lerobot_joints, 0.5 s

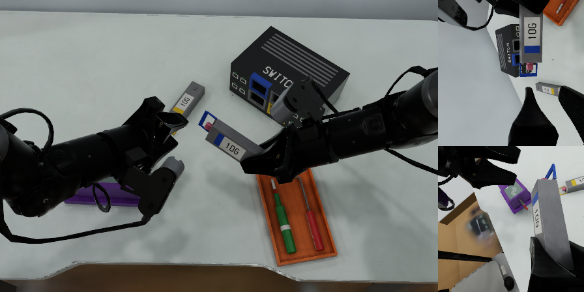R joints 14 122 -44 -86 -52 55, 278 -58 154, 6 81 -58, 79 -40 -48, 24. L joints -31 111 -26 16 -50 91, 305 60 192, 59 -60 -54, -35 41 -84, 36. Camera 1 0 707, 48 -1 -88, 0 -100 1
{"right_j1.pos": 14.0, "right_j2.pos": 121.6, "right_j3.pos": -44.3, "right_j4.pos": -85.7, "right_j5.pos": -51.6, "right_j6.pos": 55.3, "right_grip.pos": 24, "left_j1.pos": -31.3, "left_j2.pos": 111.4, "left_j3.pos": -26.4, "left_j4.pos": 15.9, "left_j5.pos": -50.2, "left_j6.pos": 90.7, "left_grip.pos": 37}

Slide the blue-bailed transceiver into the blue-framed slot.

{"right_j1.pos": 10.5, "right_j2.pos": 117.1, "right_j3.pos": -39.1, "right_j4.pos": -83.9, "right_j5.pos": -55.8, "right_j6.pos": 35.7, "right_grip.pos": 0, "left_j1.pos": -21.0, "left_j2.pos": 108.0, "left_j3.pos": -31.4, "left_j4.pos": 54.9, "left_j5.pos": -53.5, "left_j6.pos": 76.1, "left_grip.pos": 46}
